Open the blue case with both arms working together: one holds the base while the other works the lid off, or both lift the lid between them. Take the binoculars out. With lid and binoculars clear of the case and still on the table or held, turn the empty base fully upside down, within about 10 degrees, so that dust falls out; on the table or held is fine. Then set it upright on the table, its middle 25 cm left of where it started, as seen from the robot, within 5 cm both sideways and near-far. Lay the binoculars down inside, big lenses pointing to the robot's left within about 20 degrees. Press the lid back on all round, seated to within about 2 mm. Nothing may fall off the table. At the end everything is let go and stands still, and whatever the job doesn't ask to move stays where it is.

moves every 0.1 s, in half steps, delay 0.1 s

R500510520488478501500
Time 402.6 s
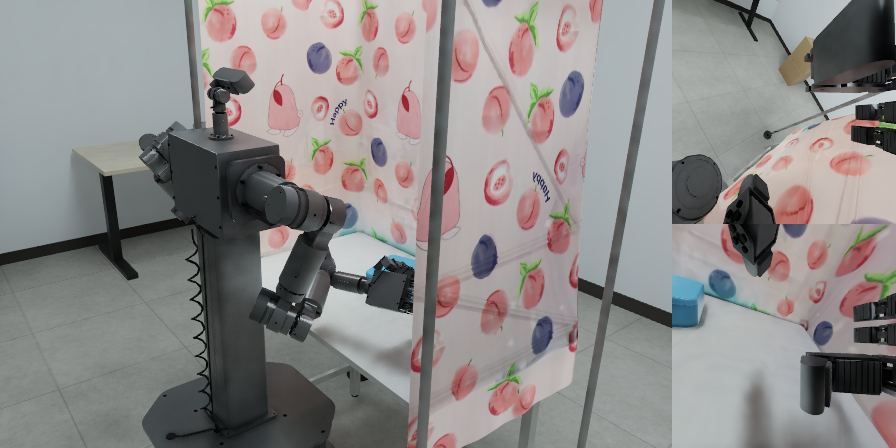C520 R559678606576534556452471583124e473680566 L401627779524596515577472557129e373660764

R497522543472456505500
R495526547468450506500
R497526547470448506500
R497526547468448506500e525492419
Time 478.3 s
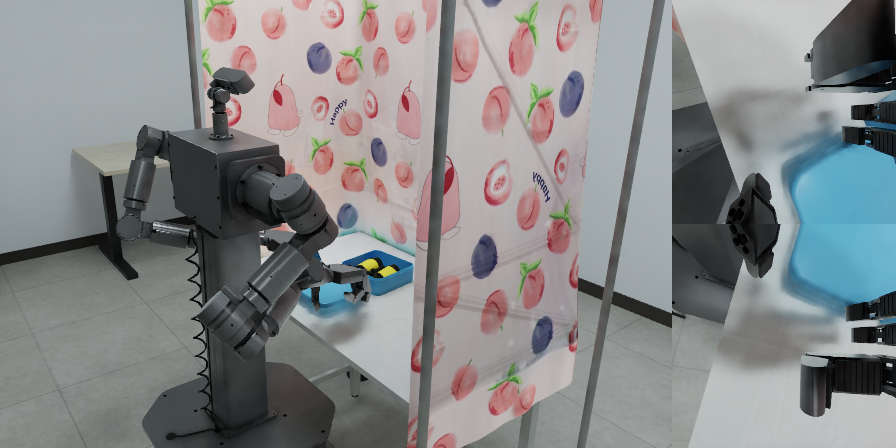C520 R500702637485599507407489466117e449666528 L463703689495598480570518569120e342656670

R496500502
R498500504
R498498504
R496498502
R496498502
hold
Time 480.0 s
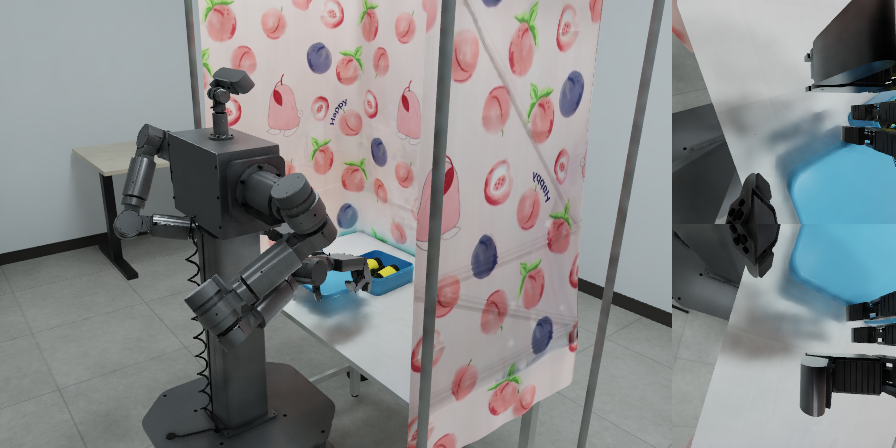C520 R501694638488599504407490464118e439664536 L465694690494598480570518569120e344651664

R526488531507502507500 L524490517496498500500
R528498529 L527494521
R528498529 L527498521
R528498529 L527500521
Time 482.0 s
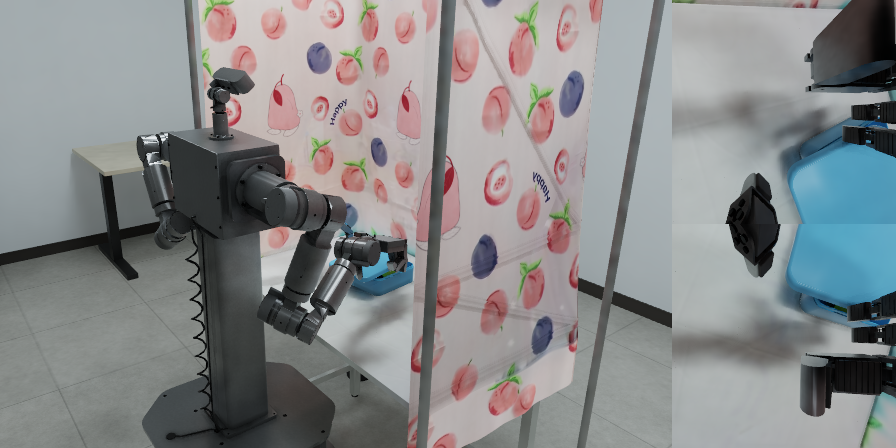C520 R532691667483598507409488460118e479679566 L492693716495597477565520573120e379655668

R527498527 L527500525
R525498523 L525500521498498500500
R520498520e551494504 L520498518
R514498514502498500500e552494496 L515498510
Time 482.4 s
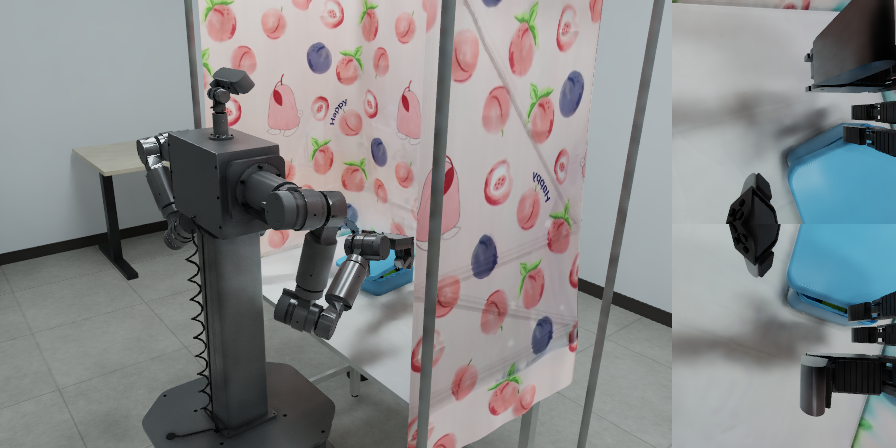C520 R538691673483598508410487459119e489679568 L497693721495597477564520574120e385656672

R513498509 L511498505e506510513
R505500505 L504500504e499510510
hold
hold
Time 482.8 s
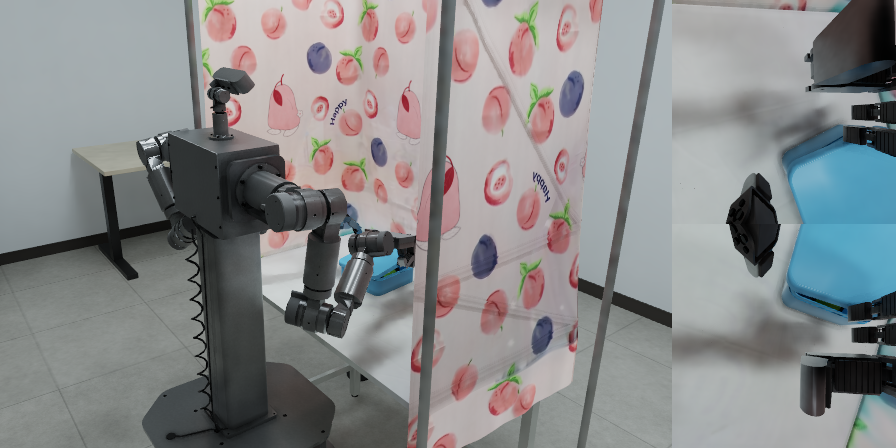C520 R540691674483598508410488458119e495678568 L499693722496597477564520574121e386658674

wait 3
R496504500 L496508498
R494508501500498500500 L492516497500498500500
R494510503e523498487 L490518497
R494512501500498502500e527496487 L490520497500496500500
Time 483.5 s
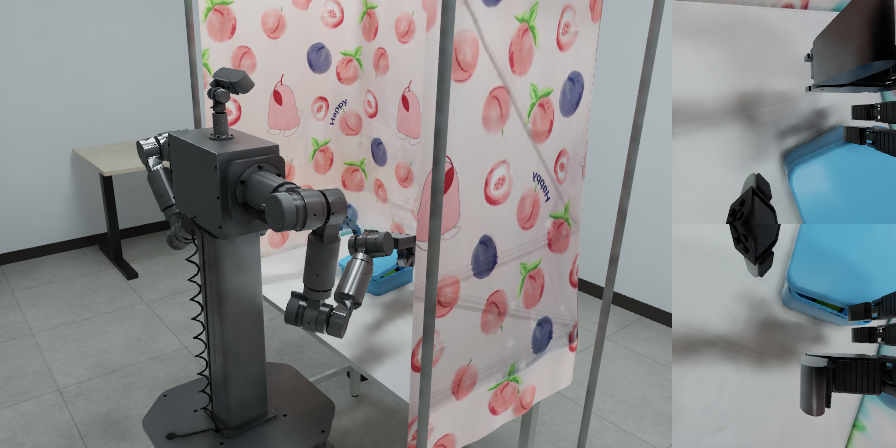C520 R539692675483598508410488457119e496678567 L498694723496597478563520575120e385659675

R496512498498496500500 L492520497
R494510501 L492520497
R501506494 L488512503
R509504487 L485506512
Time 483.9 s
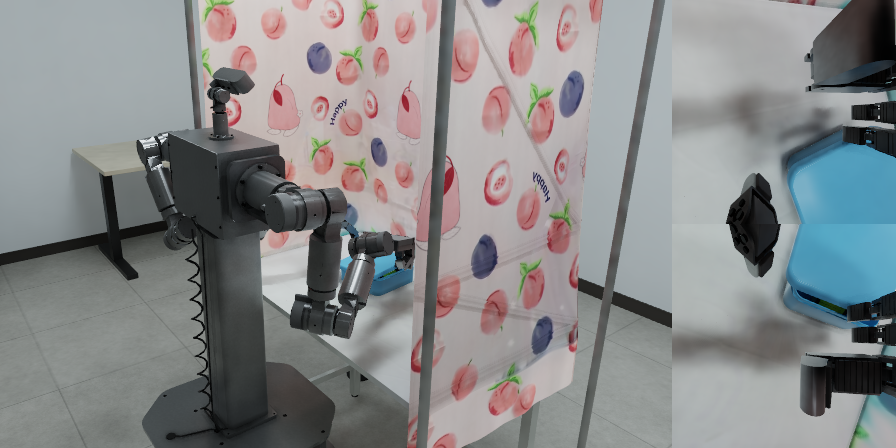C520 R538693675483598508411488456118e499677565 L497697722497597477562520576121e382660676

R511504487e535492474 L486506514
R514504484e543490473 L486504516
R513502488 L491502509
R504502496 L496502502
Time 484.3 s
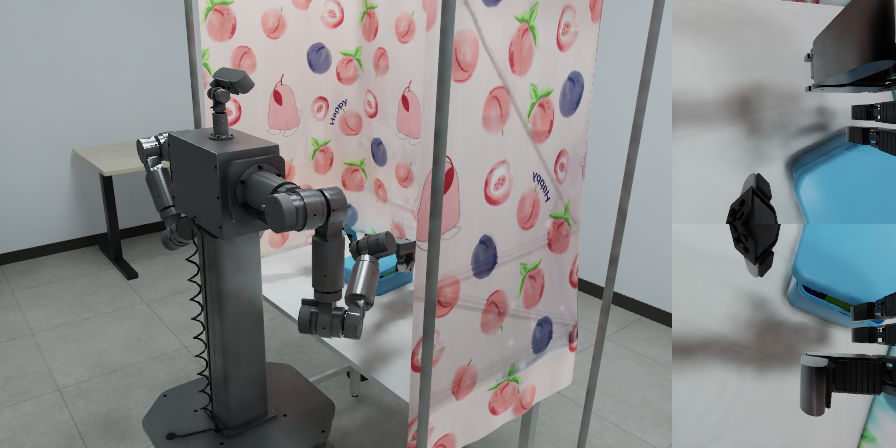C520 R539695672481598508412487455120e504676561 L494698723497597476563521575122e380662677

hold
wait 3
R500506498 L498504498500498500500
R500508498500498498500 L494510497
R496510498e514496486 L493512495
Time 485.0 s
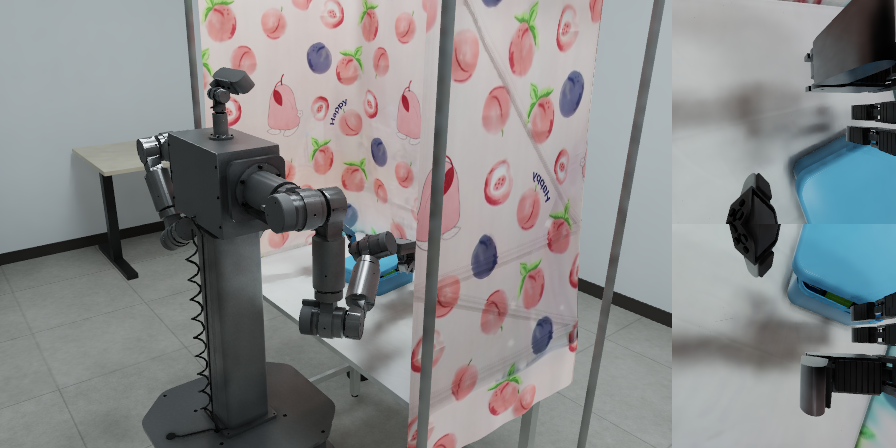C520 R540695672482598508412487455120e505676560 L493699723497597476562521575122e380662677

R494512497e513496488 L495512493
R496508498 L501506494
R495502505 L504502496
R495500507 L505500495
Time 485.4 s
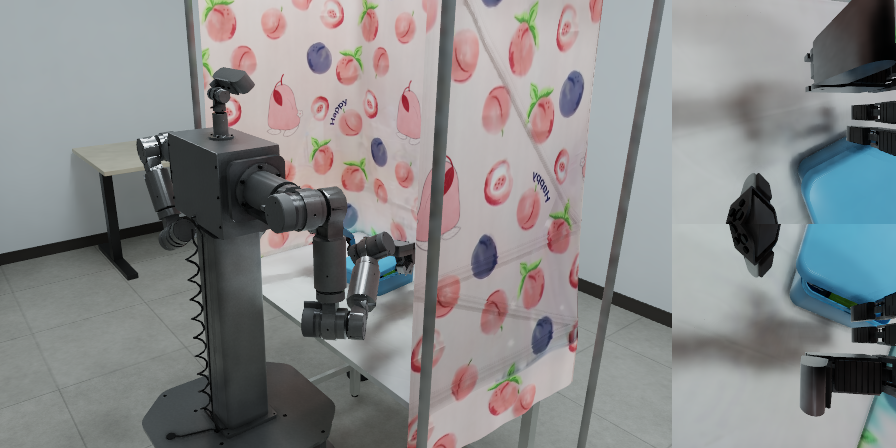C520 R538696672483598508412488454120e506676559 L493701722497597476562521575122e378662677

R495500507 L505500493
R495500507e510496503 L505500493
R495500507e514496502 L505500493
R495500505 L505500493
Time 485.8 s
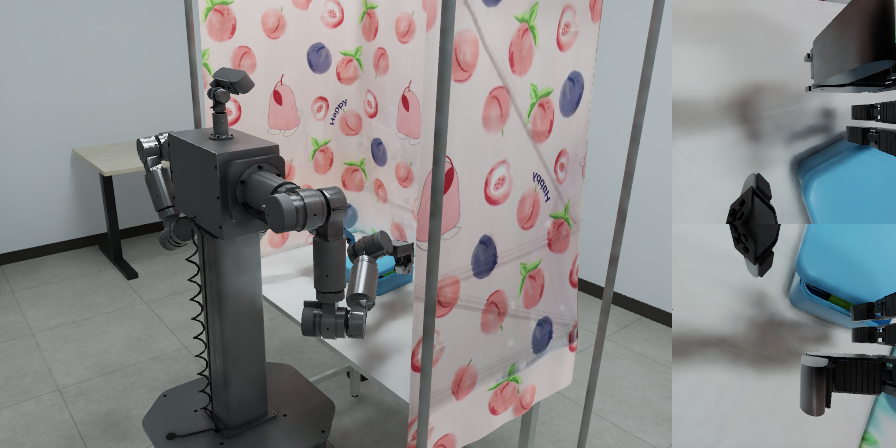C520 R538697673483598507412488455120e506676560 L493702722497597477562520576122e379662677

R493500507 L507500493
R495500505 L505500493
R496500502 L502500496
R496500502
